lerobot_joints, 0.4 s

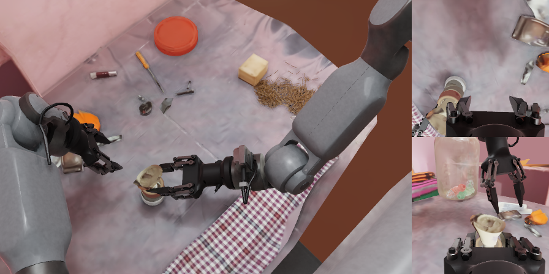R joints -6 50 -94 96 58 30 33, 440 29 89, 67 67 -34, 71 -71 0, 44. L joints 14 -72 14 -58 -155 -5 -85, 543 54 103, -11 -39 -92, 97 -26 0, 72. Camera 116 171 968, 33 -31 -89, -69 -73 0
{"right_j1.pos": -6.1, "right_j2.pos": 50.2, "right_j3.pos": -94.1, "right_j4.pos": 96.1, "right_j5.pos": 57.7, "right_j6.pos": 29.6, "right_j7.pos": 33.2, "right_grip.pos": 50, "left_j1.pos": 13.7, "left_j2.pos": -71.8, "left_j3.pos": 13.9, "left_j4.pos": -57.5, "left_j5.pos": -154.9, "left_j6.pos": -4.9, "left_j7.pos": -85.4, "left_grip.pos": 81}

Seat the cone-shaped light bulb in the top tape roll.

{"right_j1.pos": -6.6, "right_j2.pos": 50.0, "right_j3.pos": -93.5, "right_j4.pos": 95.9, "right_j5.pos": 57.6, "right_j6.pos": 29.5, "right_j7.pos": 33.0, "right_grip.pos": 6, "left_j1.pos": 13.7, "left_j2.pos": -71.8, "left_j3.pos": 13.9, "left_j4.pos": -57.5, "left_j5.pos": -154.9, "left_j6.pos": -4.9, "left_j7.pos": -85.4, "left_grip.pos": 81}
